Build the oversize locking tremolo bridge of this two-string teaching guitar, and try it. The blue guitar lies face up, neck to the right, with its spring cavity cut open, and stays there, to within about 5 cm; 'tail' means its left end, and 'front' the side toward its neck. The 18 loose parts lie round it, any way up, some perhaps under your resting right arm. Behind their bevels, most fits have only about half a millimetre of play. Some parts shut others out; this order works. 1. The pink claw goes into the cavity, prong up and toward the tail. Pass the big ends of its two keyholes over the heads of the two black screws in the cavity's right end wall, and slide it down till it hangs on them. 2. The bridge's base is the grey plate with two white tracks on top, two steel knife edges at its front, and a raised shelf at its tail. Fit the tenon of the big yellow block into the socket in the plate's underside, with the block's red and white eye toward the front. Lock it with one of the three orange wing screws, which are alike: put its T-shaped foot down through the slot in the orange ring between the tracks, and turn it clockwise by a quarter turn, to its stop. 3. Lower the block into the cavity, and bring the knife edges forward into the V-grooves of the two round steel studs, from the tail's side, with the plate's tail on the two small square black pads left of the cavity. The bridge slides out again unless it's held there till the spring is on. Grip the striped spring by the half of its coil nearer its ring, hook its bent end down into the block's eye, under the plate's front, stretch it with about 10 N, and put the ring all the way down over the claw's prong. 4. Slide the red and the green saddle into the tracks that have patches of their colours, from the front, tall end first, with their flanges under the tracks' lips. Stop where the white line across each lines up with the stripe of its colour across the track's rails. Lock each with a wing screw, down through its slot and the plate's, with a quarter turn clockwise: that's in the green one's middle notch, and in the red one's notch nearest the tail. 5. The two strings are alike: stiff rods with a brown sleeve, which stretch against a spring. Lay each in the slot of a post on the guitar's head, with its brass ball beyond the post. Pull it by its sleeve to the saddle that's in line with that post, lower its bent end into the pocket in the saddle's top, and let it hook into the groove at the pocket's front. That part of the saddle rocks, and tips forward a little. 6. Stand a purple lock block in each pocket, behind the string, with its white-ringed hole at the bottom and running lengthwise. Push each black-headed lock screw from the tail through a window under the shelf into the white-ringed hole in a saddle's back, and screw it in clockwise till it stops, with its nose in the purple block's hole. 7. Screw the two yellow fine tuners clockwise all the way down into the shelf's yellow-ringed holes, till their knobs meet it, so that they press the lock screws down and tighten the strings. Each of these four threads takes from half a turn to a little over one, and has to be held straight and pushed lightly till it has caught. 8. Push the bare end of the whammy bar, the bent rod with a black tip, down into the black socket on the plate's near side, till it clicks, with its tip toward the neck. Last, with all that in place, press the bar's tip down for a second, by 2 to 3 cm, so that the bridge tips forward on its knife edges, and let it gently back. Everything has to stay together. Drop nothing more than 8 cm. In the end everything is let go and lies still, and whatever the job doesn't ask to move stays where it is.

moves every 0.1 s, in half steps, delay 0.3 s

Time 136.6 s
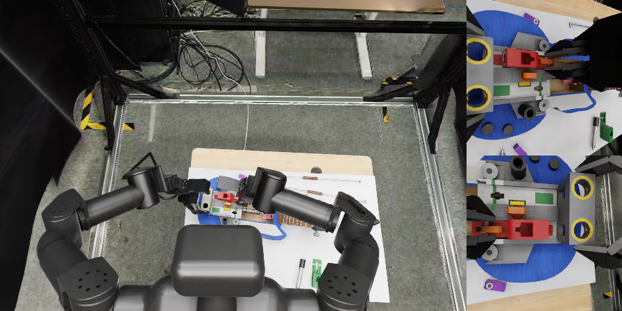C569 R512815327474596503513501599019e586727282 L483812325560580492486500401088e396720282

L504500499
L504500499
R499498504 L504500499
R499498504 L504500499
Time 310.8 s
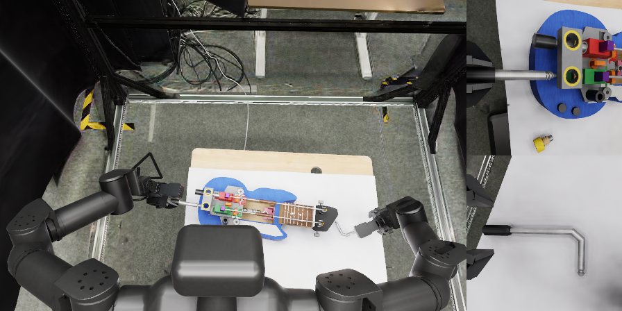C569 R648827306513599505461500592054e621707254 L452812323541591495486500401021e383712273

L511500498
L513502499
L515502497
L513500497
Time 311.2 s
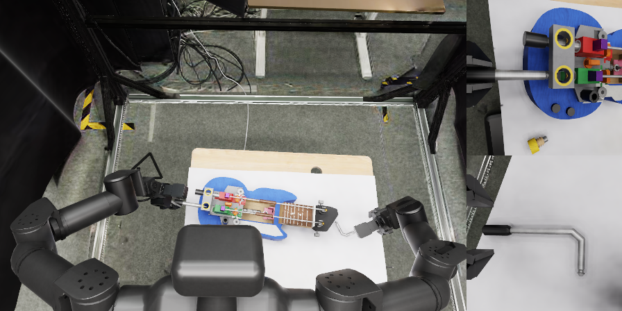C569 R648827306513599505461500592054e621707254 L455812322541591495486500401021e384713274

L509500498
L504500499
hold
hold
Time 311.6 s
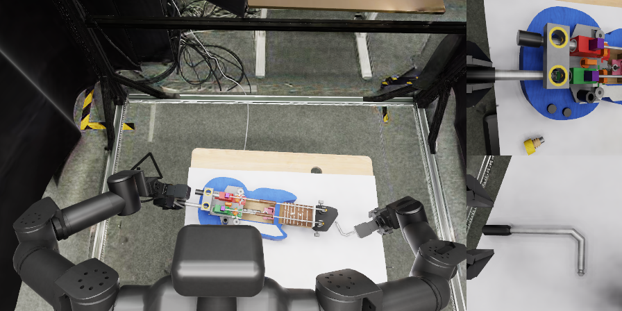C569 R648827306513599505461500592054e621707254 L457813322541591495486500401021e385714275

hold
L502500498
L505500495
L507500495
L507502497
L506502499
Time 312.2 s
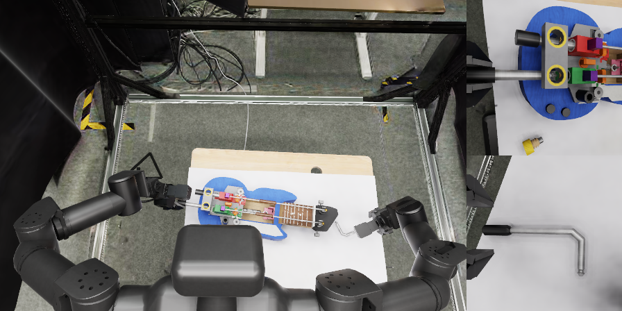C569 R648827306513599505461500592054e621707254 L458813321541591495486500401021e385714275

L506500501
L504500501
L504500501
L510500502
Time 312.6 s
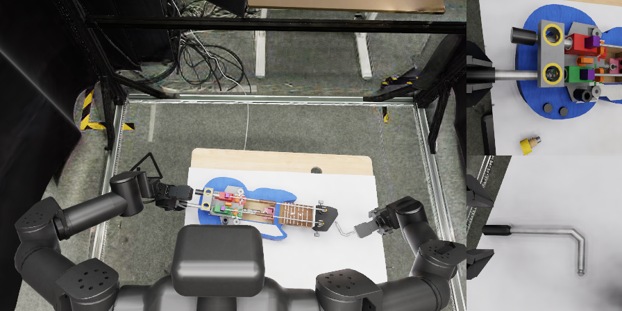C569 R648827306513599505461500592054e621707254 L459813321541591495486500401021e386714275

L514500501
L518500500
L516500501
L514500501
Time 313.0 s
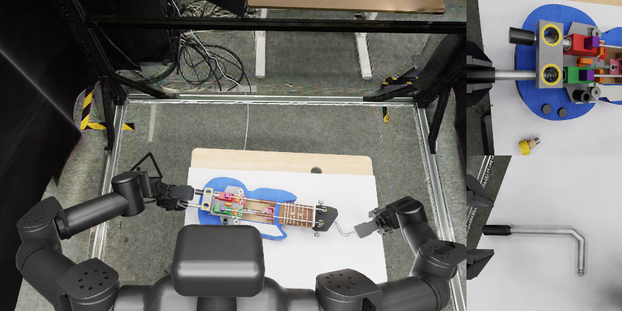C569 R648827306513599505461500592054e621707254 L461813321541591495487500401021e386715275

L513500499
L515500499
L515500499
L515500499
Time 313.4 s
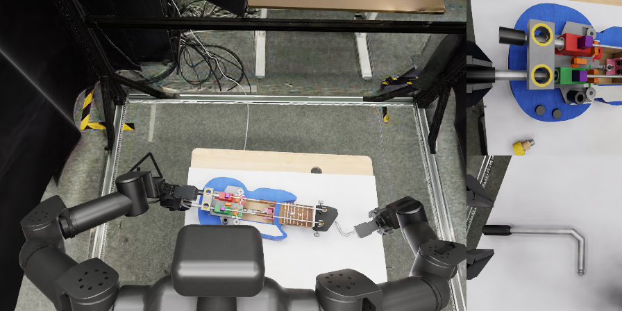C569 R648827306513599505461500592054e621707254 L463813321541591495486500401021e388716276

L515500499
L519498498
L500500500500500500490
L500500500
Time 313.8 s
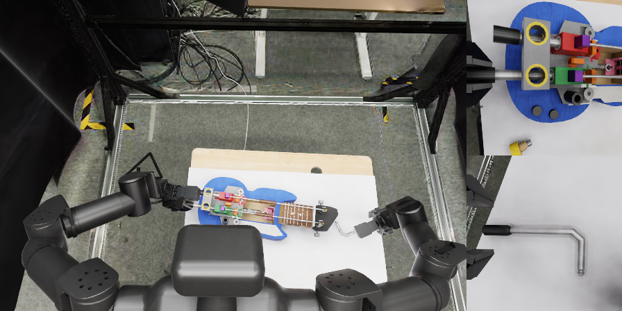C569 R648827306513599505461500592054e621707254 L465814321540591494487500401021e389717277

hold
hold
L502498500
L502498502500502498490
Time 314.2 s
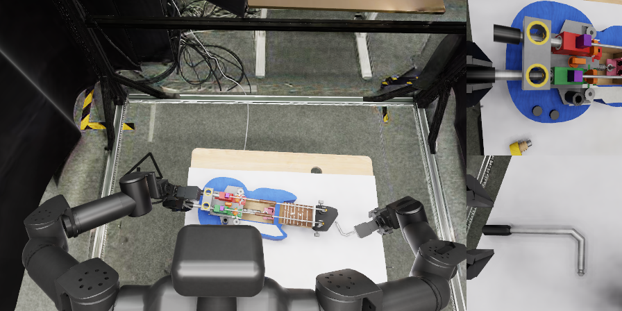C569 R648827306513599505461500592054e621707254 L465814321540592494487500401021e389717277

L502496502
L503494503
L504494501
L504494499
L500498498
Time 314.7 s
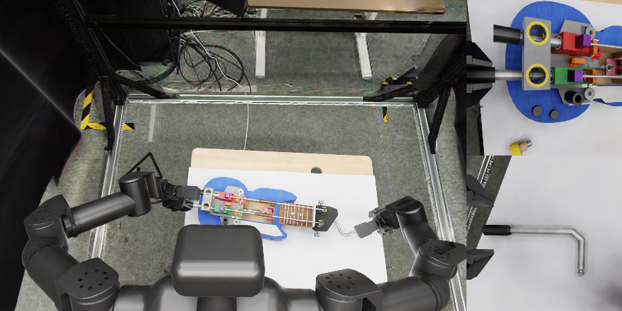C569 R648827306513599505461500592054e621707254 L465814321540591494487500401021e389717277

L500502500
hold
L500504500
L506504499
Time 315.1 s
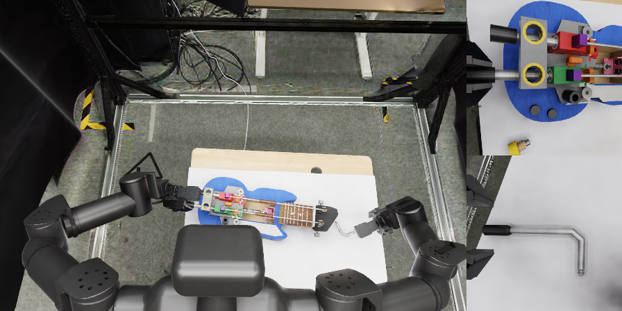C569 R648827306513599505461500592054e621707254 L466813320541591494486500401021e389717277

L511504498
L508502500
L508502500
L511500498
L511500498
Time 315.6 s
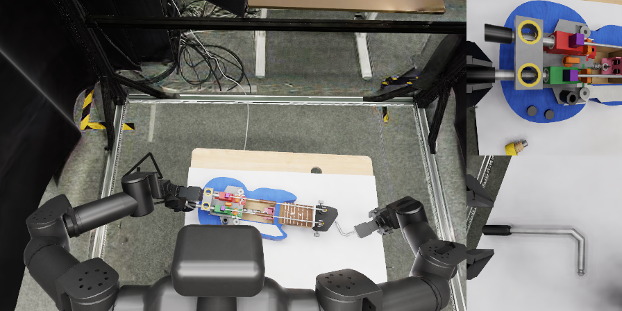C569 R648827306513599505461500592054e621707254 L468814320541591494486500401021e390717277

L504500499
hold
hold
hold
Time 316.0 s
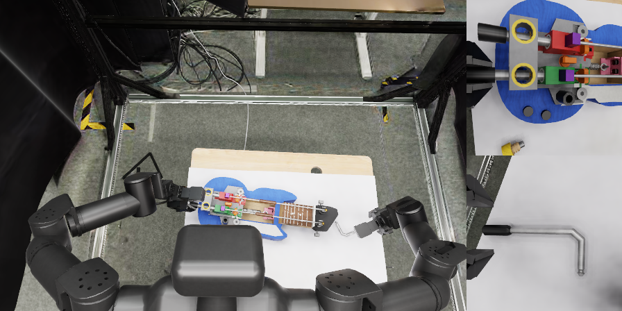C569 R648827306513599505461500592054e621707254 L469814320541591494486500401021e390718277

L504500501517502497490
L506500501534502495490
L508496500555506491490
L510494502572508489490
L509492498577508486490
L509492498577508486490
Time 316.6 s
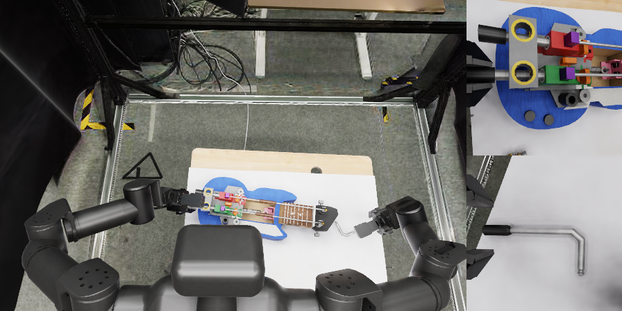C569 R648827306513599505461500592054e621707254 L469815321542589516485525404021e387718272

L509494498576508488490
L509494498576508488490
L509496498576508488490
L507498497576508488490
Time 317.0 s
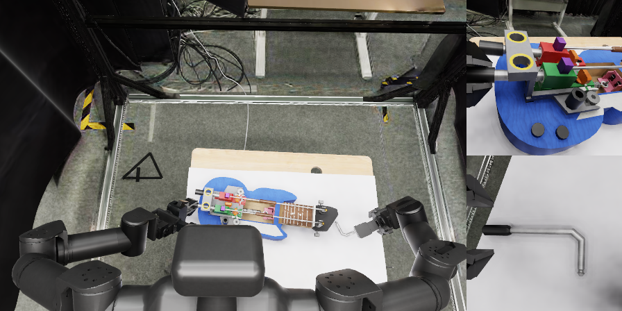C569 R648827306513599505461500592054e621707254 L470813322551562559484575436021e385722263

L507498497576508490490e567572472
L507500497578508490490e587576476
L506502499559506490490
L508502502542504495490
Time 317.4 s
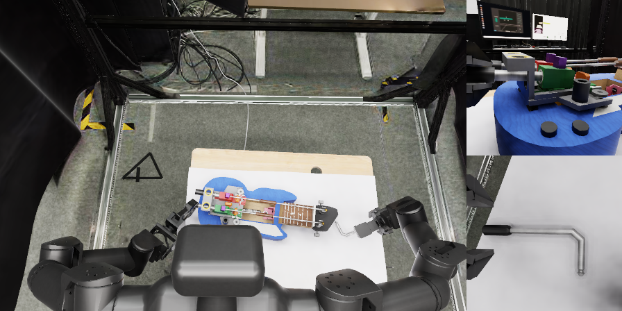C569 R648827306513599505461500592054e621707254 L470811322560515579489599490021e394732258

L508500502523502497490
L508500502506500499490
L506498501
L506498501
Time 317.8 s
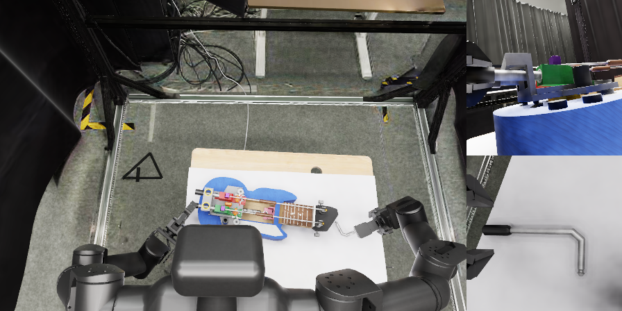C569 R648827306513599505461500592054e621707254 L470811322562486577494597522020e406742256

L506498501
L506498501
L506498501
L506498501
L506498501500502498514
L506498501500502498513
L506498501500500500510
hold
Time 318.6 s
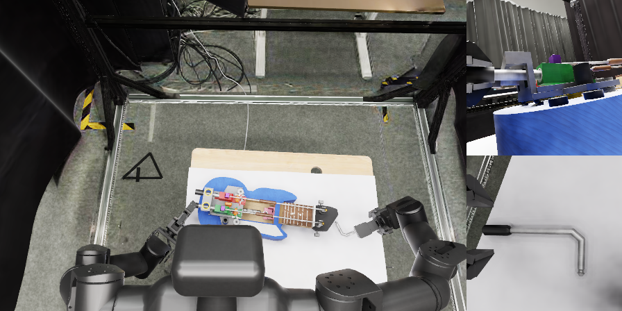C569 R648827306513599505461500592054e621707254 L471812322562485577494597523021e408743255

hold
L496500501
L496500501
L496500501
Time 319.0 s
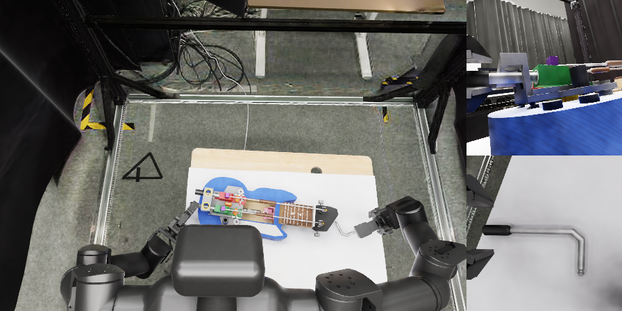C569 R648827306513599505461500592054e621707254 L472811322562485577495597523031e408743256

L496502501
L496502501
hold
hold
hold
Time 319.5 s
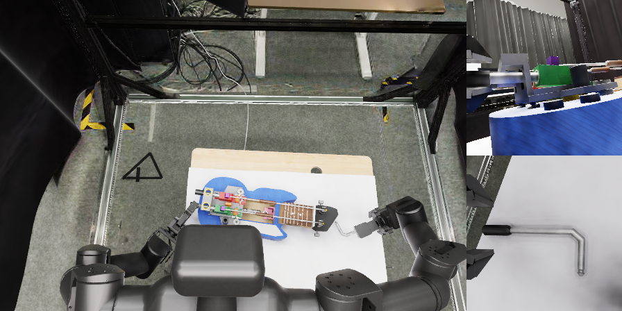C569 R648827306513599505461500592054e621707254 L472811322562485577495597523031e407742256

L497504503480500500500
L495508505459500501500
L492502507434498504500
L492500507414496508500
L497488505410496507500
L498486508412496510500
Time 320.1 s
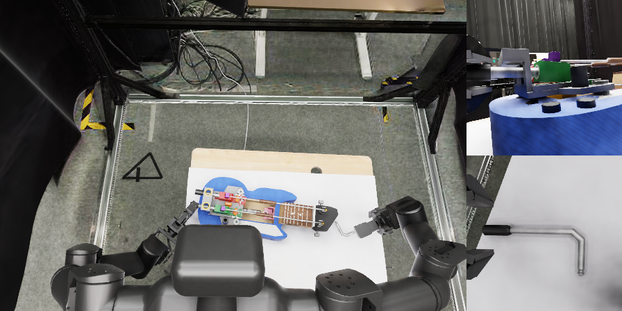C569 R648827306513599505461500592054e621707254 L471816322561512579492599491031e398736257

L500482510414496510500
L499482512414496512500
L501484513414496512500
L501486513414494512500e531502556
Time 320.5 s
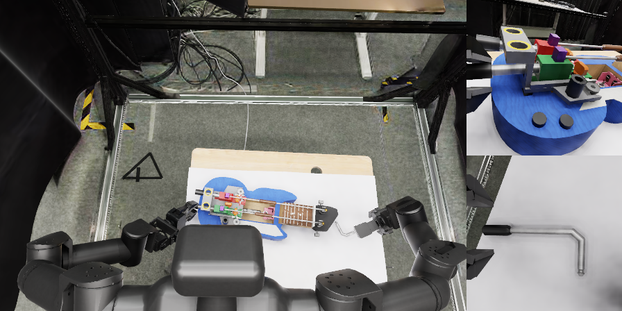C569 R648827306513599505461500592054e621707254 L470817320554566551486567428032e386723262

L503490515432496510500e539512549
L505492515451496508500
L504496511477498503500
L505494513
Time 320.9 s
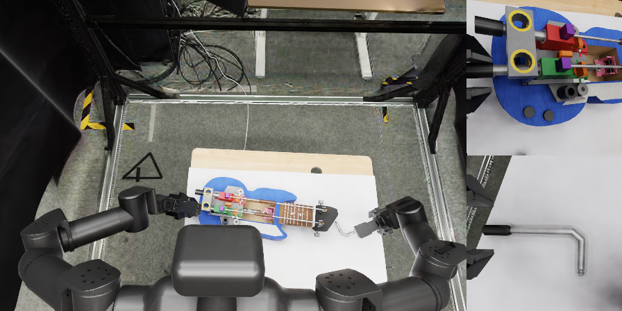C569 R648827306513599505461500592054e621707254 L470816319546589502485510402032e387720271

L501498504
hold
hold
hold
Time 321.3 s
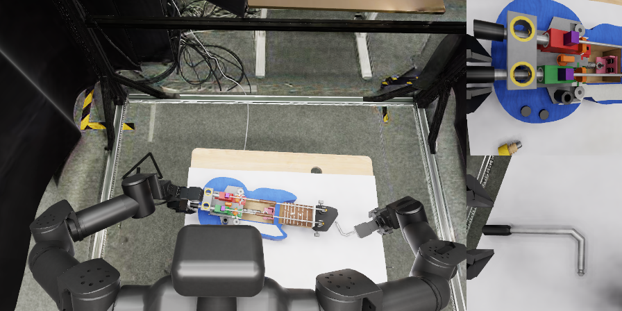C569 R648827306513599505461500592054e621707254 L470815320545589493486500401032e391721275

hold
L502498500500500500468
L502500500500500500468
L502500500500500500480
L502500500500500500480
L500500500500500500480
L502498500520502500490
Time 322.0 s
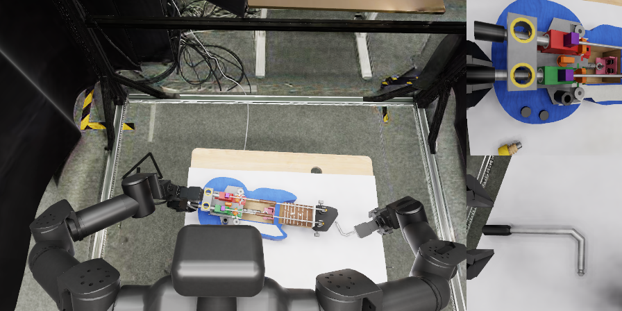C569 R648827306513599505461500592054e621707254 L470815320545589493486500401021e390721274

L505496503541502499490
L506496501548502496490
L506496501548504494490
L506494499547504492490
L506494499547504490490
L504496499547504492490
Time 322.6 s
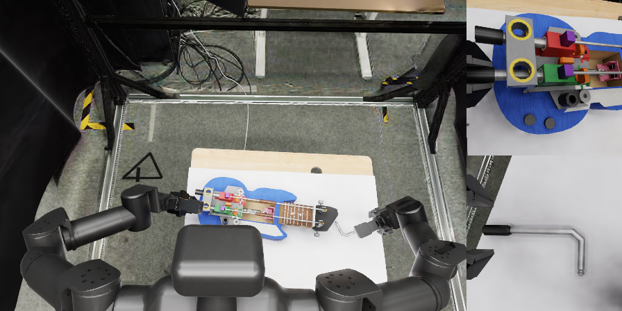C569 R648827306513599505461500592054e621707254 L470815321546586521484532407021e386720268

L504496499547504492490
L504496499547504492490
L504496499547504492490
L504498499546504494490
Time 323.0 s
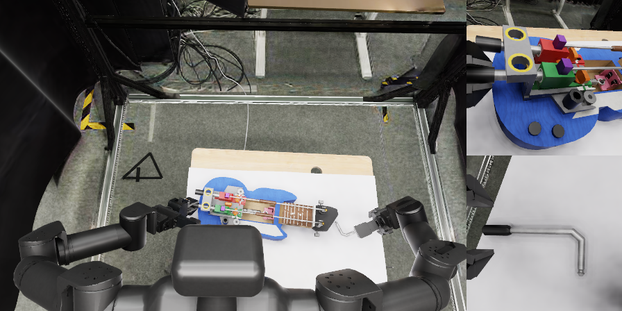C569 R648827306513599505461500592054e621707254 L470815322551573545484560422021e384721263

L505498497544504493490
L503498497545504491490
L503498497547504492490
L500500500500500500490
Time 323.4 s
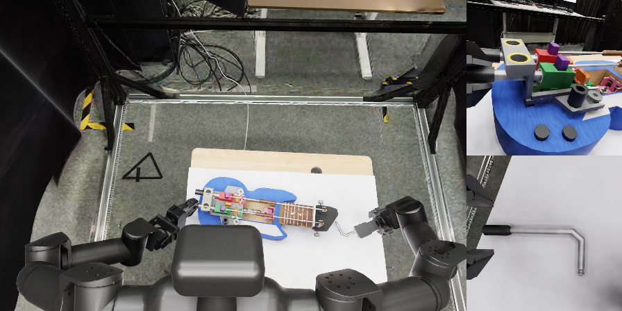C569 R648827306513599505461500592054e621707254 L471814323557547568486587452021e386725258

L500500500500500500490
L500488500515504497490
L498500498506500499490
L500498502500500500514
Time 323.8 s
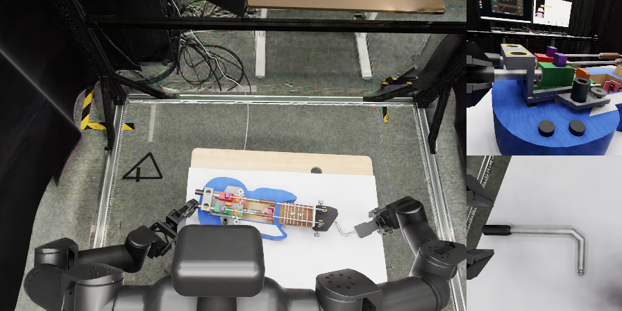C569 R648827306513599505461500592054e621707254 L471813323559535573488593466021e388729257

L500498502500500500513
L500498500500500500510
hold
hold
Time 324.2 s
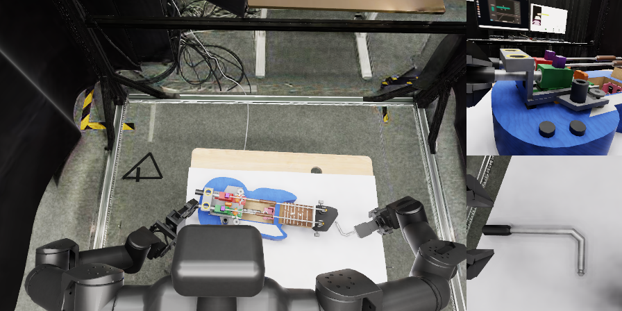C569 R648827306513599505461500592054e621707254 L471813323559532574488594468025e389729256

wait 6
L487494485
L475488472
L473496443484500490500
L478504422468502479500
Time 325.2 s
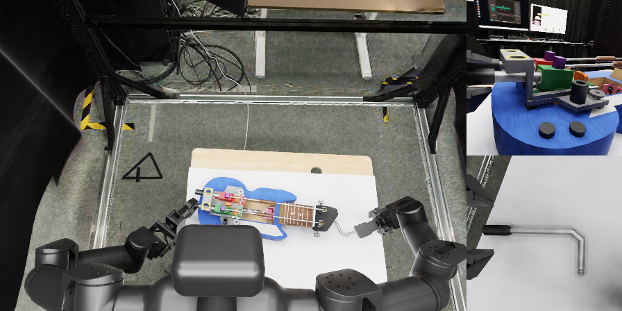C569 R648827306513599505461500592054e621707254 L470812322560532574488594469031e387728256

L486518413453504470500
L494530415442504465500
L494538421440504465530
L492540425440504465530
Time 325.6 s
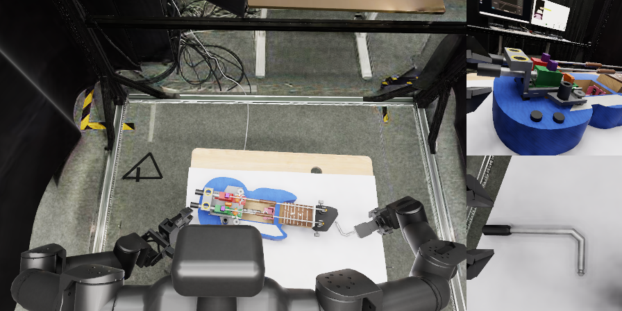C569 R648827306513599505461500592054e621707254 L467812308566538565501586449031e383723253

L491542428438506466523
L492542433439506469509
L491544439441506471500
L493546435441506471500
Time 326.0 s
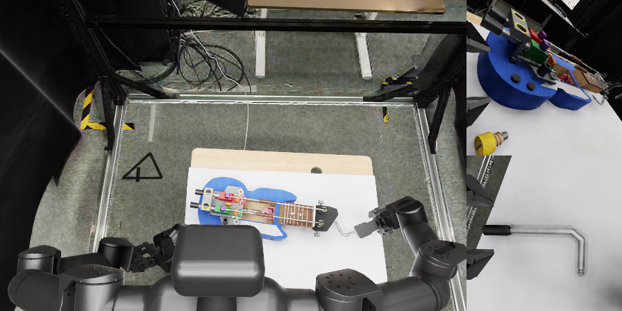C569 R648827306513599505461500592054e621707254 L466819293577543546517556419059e383724252

L495540446454506478500
L498532454466506485500
L499518475483502492500
L503510486
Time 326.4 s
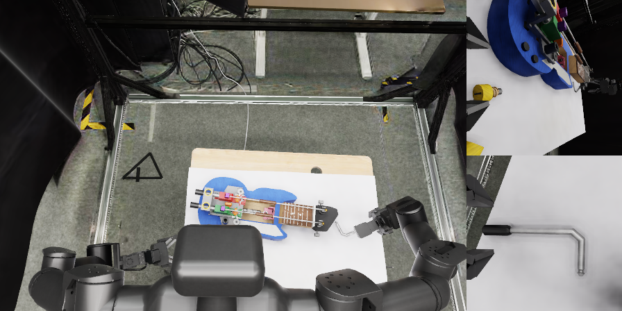C569 R648827306513599505461500592054e621707254 L464827280589539522520508402065e392733252

L503500495
hold
hold
hold
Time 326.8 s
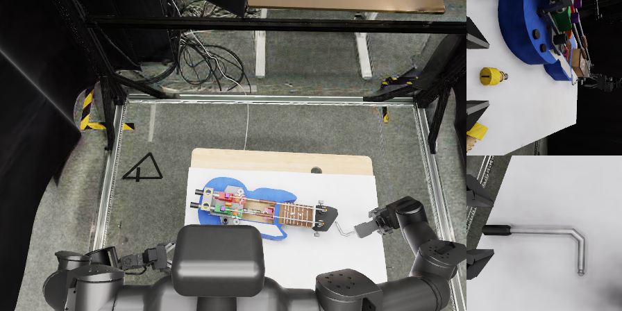C569 R648827306513599505461500592054e621707254 L464829277591538518519501402065e398738251

hold
L510512500500500502492
L520522502500500502492
L532524505498500500483
L532522505498500498487
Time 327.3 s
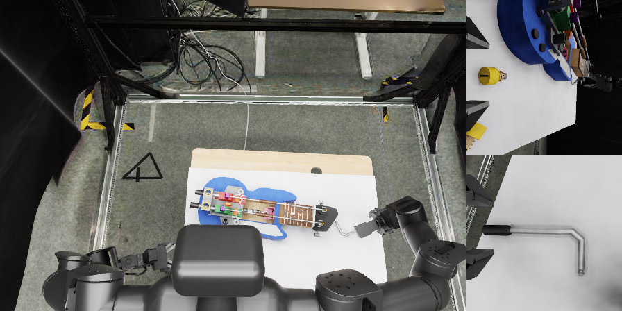C569 R648827306513599505461500592054e621707254 L464830277590538518520501402063e399739251

L528518504500500498492
L522516503
L514508503
L512504503
